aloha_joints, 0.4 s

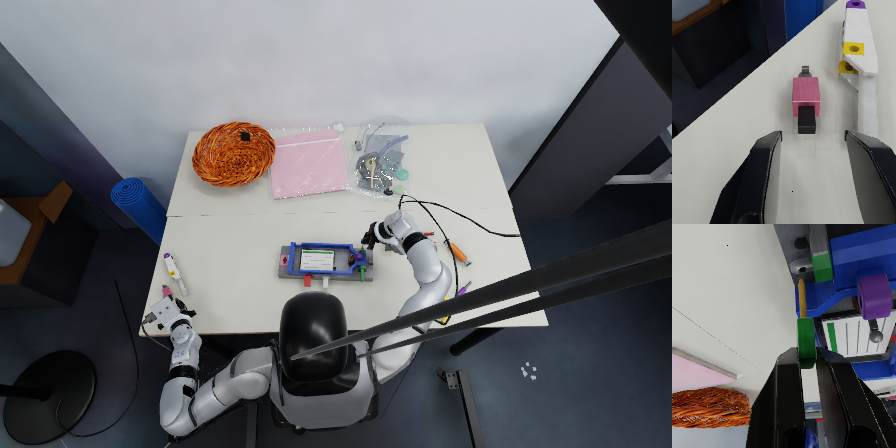R joints -107 -59 111 27 -106 -20 -46, 360 -127 115, 18 48 -86, -94 35 0, 7. L joints 28 61 14 -6 -74 -1 28, 214 441 58, 73 53 -42, 59 -81 0, 30. Camera -104 -33 1046, 49 -1 -87, -5 -100 -2
[0.491, 1.061, 0.240, -0.104, -1.289, -0.022, 0.496, 0.36, -1.862, -1.031, 1.937, 0.476, -1.845, -0.342, -0.803, 0.09]

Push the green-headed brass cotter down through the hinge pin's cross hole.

[0.491, 1.061, 0.240, -0.104, -1.289, -0.022, 0.496, 0.38, -1.896, -1.017, 2.059, 0.458, -1.765, -0.273, -0.765, 0.00]
